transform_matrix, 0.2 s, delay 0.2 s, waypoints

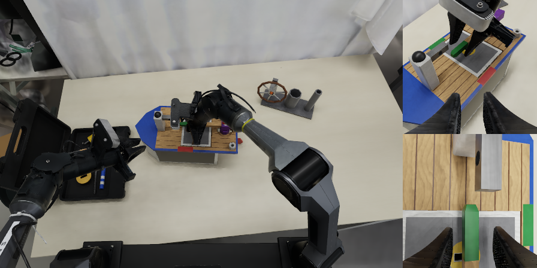R 396 25 153, 25 35 -90, 97 -6 25, 35. L 277 159 249, 49 -67 -56, -80 -60 0, 21. Camera 0 -11 866, 45 0 -90, -3 -100 -1
right matrix: -0.035 0.968 0.250 0.396 0.936 -0.056 0.348 0.025 0.351 0.246 -0.903 0.153; gripper: 0.035
left matrix: 0.335 -0.803 0.493 0.277 -0.448 -0.596 -0.666 0.159 0.829 0.003 -0.559 0.249; gripper: 0.021

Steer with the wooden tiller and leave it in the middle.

right matrix: -0.035 0.970 0.240 0.390 0.937 -0.052 0.346 0.017 0.348 0.237 -0.907 0.167; gripper: 0.036
left matrix: 0.339 -0.800 0.495 0.277 -0.446 -0.600 -0.664 0.159 0.828 0.004 -0.560 0.249; gripper: 0.022
